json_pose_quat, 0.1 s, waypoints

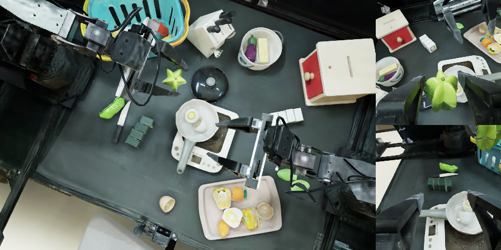R -44 -30 195, -10 96 -26, 99 7 -11, 60. L 35 87 236, 8 -89 -44, -99 0 -16, 45. Camera -108 14 706, 14 5 -99, 37 -93 1
{"right": {"position": [-0.044, -0.030, 0.195], "rotation": [0.475, -0.565, -0.556, -0.383], "gripper": 0.060}, "left": {"position": [0.035, 0.087, 0.236], "rotation": [0.321, 0.571, -0.628, 0.419], "gripper": 0.045}}

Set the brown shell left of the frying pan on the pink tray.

{"right": {"position": [-0.092, -0.017, 0.175], "rotation": [0.403, -0.626, -0.615, -0.261], "gripper": 0.061}, "left": {"position": [0.067, 0.143, 0.216], "rotation": [0.185, 0.596, -0.701, 0.345], "gripper": 0.041}}
